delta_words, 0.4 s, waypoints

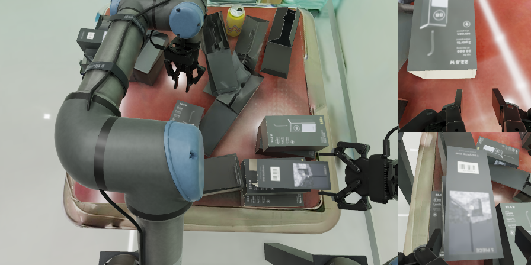R 294 624 103, -63 75 20, 6 -21 98, 87. L -59 777 424, -16 87 -48, -95 1 33, 36. Camera 867, 0 95 32, 100 0 0

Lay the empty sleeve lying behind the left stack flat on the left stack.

R up 40 away 70 cw 8 open 1 L left 10 down 45 near 25 open 1
